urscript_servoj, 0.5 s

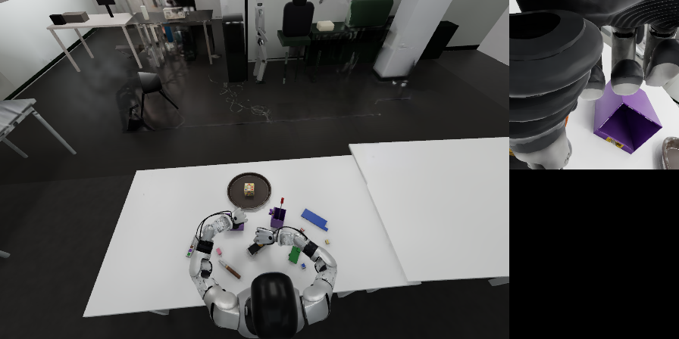R joints -43 -41 49 3 -71 -35 3, 314 4 72, 45 10 -89, -1 -99 -12, 29, tips -7 -80 131, -8 -122 131, 4 -79 86, 19 -84 84, 33 -87 74. L joints -51 43 -29 20 47 -44 -35, 368 106 134, 22 13 -97, 52 -85 0, 24, tips -11 78 134, -13 115 134, -1 79 85, 14 83 83, 28 83 77. Camera -73 42 1062, 64 -2 -77, -6 -100 -2
servoj([-0.7464, -0.7152, 0.8550, 0.0463, -1.2369, -0.6062, 0.0470]) # right
rq_move(167) # right
set_thumb([-0.007, -0.080, 0.131]) # right
set_index([-0.008, -0.122, 0.131]) # right
set_middle([0.004, -0.079, 0.086]) # right
set_ring([0.019, -0.084, 0.084]) # right
set_little([0.033, -0.087, 0.074]) # right
servoj([-0.8965, 0.7558, -0.5060, 0.3468, 0.8216, -0.7716, -0.6173]) # left
rq_move(185) # left
set_thumb([-0.011, 0.078, 0.134]) # left
set_index([-0.013, 0.115, 0.134]) # left
set_middle([-0.001, 0.079, 0.085]) # left
set_ring([0.014, 0.083, 0.083]) # left
set_little([0.028, 0.083, 0.077]) # left

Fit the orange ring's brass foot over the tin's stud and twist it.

servoj([-0.7287, -0.7038, 0.8586, 0.0573, -1.2495, -0.5810, 0.0355]) # right
rq_move(255) # right
set_index([-0.008, -0.123, 0.131]) # right
rq_move(171) # left
